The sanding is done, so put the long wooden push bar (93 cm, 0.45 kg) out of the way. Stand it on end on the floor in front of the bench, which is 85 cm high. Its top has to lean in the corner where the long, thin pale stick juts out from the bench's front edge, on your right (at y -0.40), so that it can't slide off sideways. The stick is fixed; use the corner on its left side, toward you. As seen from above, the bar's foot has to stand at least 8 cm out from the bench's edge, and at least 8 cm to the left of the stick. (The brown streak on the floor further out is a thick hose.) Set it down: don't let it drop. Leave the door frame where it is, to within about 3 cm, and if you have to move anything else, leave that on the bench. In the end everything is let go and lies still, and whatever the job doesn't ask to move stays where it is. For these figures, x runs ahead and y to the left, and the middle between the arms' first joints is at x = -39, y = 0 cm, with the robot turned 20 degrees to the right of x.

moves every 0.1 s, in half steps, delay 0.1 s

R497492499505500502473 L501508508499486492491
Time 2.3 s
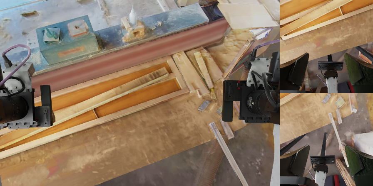C562 R564645310502588548600500497087 L425645307500588548600498503087

R497486497508500503473 L501514517498474486491
R496476495512498503483 L500524526495462478494
R494468492516498506500 L496530532494454474500
R492458486520498507500 L495534535493450473500
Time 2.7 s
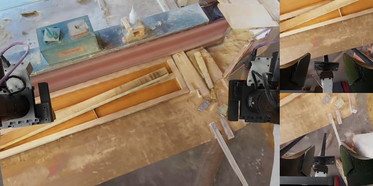C562 R564645310502587549600500497061 L425647309501589546599493513079

R490450482525498507500 L495534535493448473500
R488442481529496507500 L495532535493446473500
R488440481529496507500 L496532536493446473500
R485438480531494506500 L493534535493446473500
